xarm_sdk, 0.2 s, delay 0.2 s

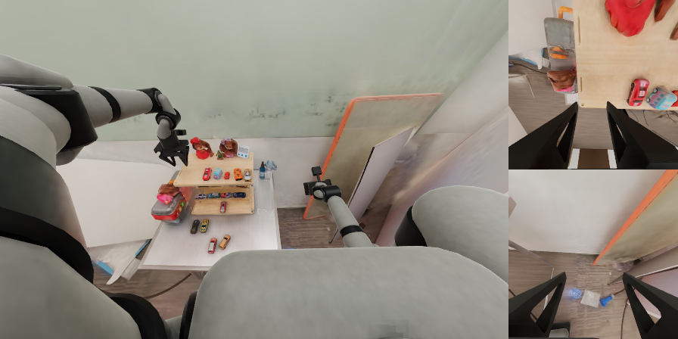R 580 -292 64, 72 -15 -68, 0 -98 22, 89. L 505 352 313, 0 1 -100, 4 -100 -1, 45. Base. Camera 67 61 693, 72 -1 -69, -2 -100 0
right.set_servo_cartesian([579.8, -292.1, 64.0, 162.3, -44.7, 12.4])
right.set_gripper_position(843)
left.set_servo_cartesian([504.8, 351.5, 312.7, -179.3, 0.0, 2.2])
left.set_gripper_position(423)
base.move(0.0, 0.0, 0.0)

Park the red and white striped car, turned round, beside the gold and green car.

right.set_servo_cartesian([579.9, -292.1, 64.0, 162.3, -44.7, 12.4])
left.set_servo_cartesian([504.9, 351.6, 312.7, -179.3, 0.0, 2.2])
left.set_gripper_position(434)
base.move(-0.6, -20.0, 0.0)
